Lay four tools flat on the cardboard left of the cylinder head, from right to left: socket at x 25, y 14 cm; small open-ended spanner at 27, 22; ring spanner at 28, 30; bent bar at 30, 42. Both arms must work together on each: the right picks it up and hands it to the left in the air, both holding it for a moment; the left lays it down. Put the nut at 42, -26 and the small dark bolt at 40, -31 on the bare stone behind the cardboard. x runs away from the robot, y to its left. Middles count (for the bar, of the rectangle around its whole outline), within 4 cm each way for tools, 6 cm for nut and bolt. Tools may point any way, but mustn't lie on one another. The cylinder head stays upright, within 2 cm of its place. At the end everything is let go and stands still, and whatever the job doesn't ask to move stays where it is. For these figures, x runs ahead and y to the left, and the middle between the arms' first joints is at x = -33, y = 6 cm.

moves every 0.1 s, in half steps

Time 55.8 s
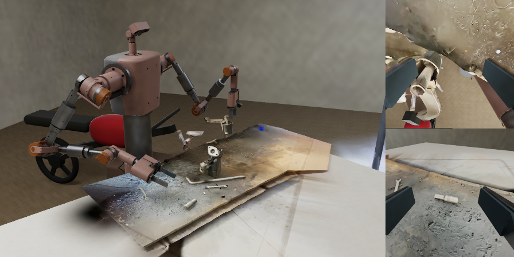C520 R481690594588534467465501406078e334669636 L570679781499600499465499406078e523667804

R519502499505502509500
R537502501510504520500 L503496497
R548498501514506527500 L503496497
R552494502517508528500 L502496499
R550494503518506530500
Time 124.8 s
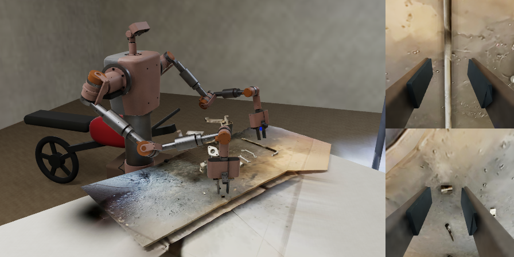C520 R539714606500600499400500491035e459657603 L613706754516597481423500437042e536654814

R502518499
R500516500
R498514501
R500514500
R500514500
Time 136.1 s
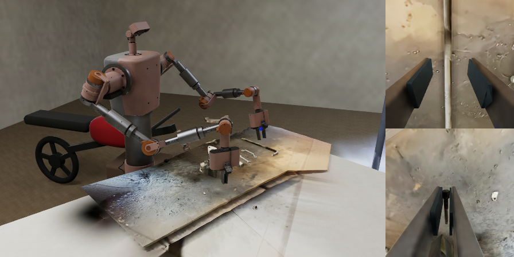C520 R542706616503600500405502469008e462657612 L613706754516597481423500437042e536654814

R522484451503518490493
R522488449503518490493
R520492452503518490493
R520494450503518490493
R522496449501518491493
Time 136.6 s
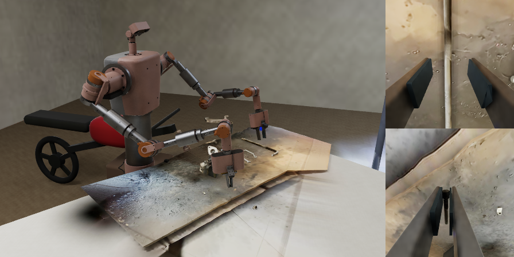C520 R547704604511599501402511485008e461656607 L613706754516597481423500437042e536654814

R522498449502518493493
R520502450502518493493
R519504448501518491493
R519506448501518491493
R519506448501518491493
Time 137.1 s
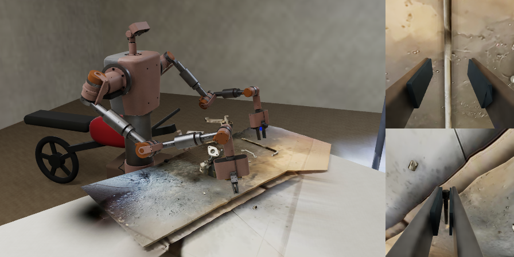C520 R553705591519598500402519502008e460654603 L613706754516597481423500437042e536654814

R518506451501518491493
R518508451499520492493e502496499
R520512450499520492493e503496501
R521514454499518492493
R519518454499518492493
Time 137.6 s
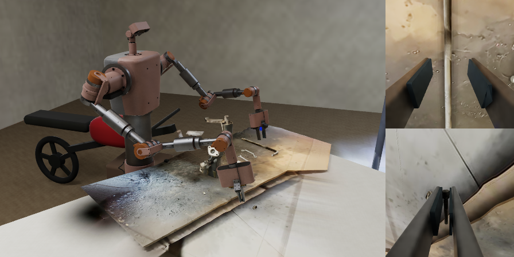C520 R558708578527596495406527519008e460654601 L613706754516597481423500437042e536654814

R517522455499518492493
R509514473499510496493
R506516483499508496493
R508522482499510496493
R507522480499510496493
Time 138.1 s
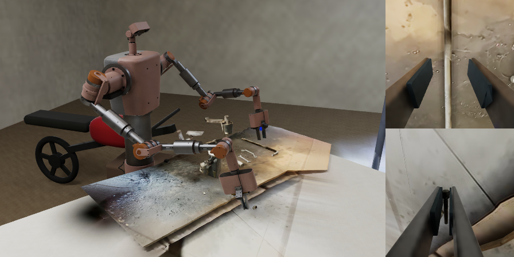C520 R561712571530595491409532528008e460653600 L613706754516597481423500437042e536654814

R504516488499506496493
R502514493499504498493
R500516496
R500516496497502499493
R501512497e499508513
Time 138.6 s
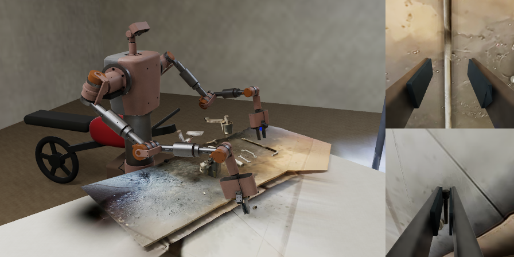C520 R561716569532594488411534532008e459654600 L613706754516597481423500437042e536654814

R501512497499502498493
R502512499499504498493
R500510500
R500506500500502500514
R500504500500502500514
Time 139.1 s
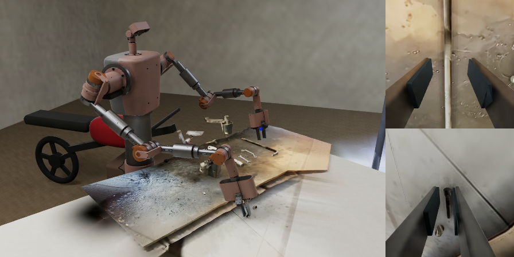C520 R562718568532594487412535533018e459655602 L613706754516597481423500437042e536654814

R500502500500500500506
hold
hold
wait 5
R496478501
R493454503
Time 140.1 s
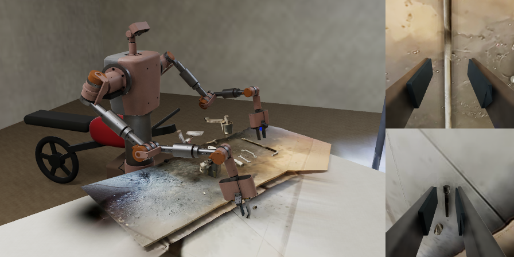C520 R561716569532594487412534533021e459656602 L613706754516597481423500437042e536654814

R483424506500500500533
R474406510500500500533
R474416510499500498514
R474430510
R484462504
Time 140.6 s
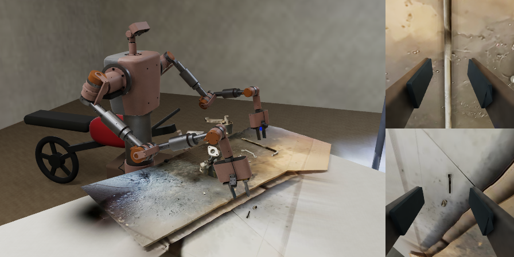C520 R555697571532594487412535533054e457657601 L613706754516597481423500437042e536654814

R496488500
hold
hold
hold
hold
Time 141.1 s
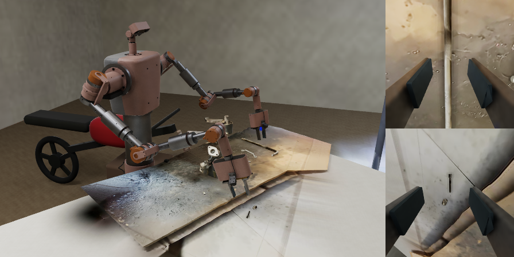C520 R555696571532594487412535533054e457657601 L613706754516597481423500437042e536654814

hold
hold
hold
hold
hold
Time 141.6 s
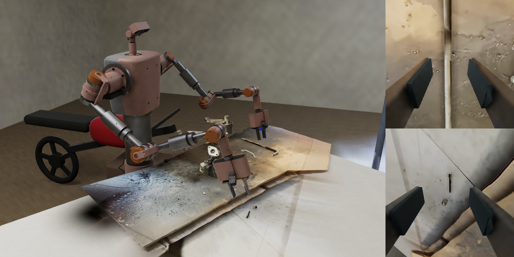C520 R555696571532594487412535533054e457657601 L613706754516597481423500437042e536654814

hold
hold
hold
hold
hold
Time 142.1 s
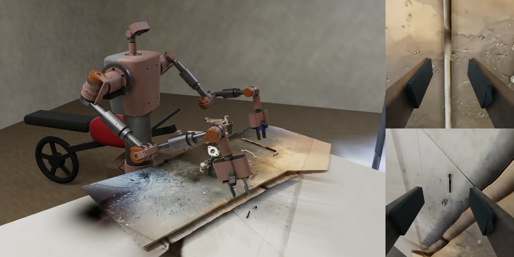C520 R555696571532594487412535533054e457657601 L613706754516597481423500437042e536654814

done
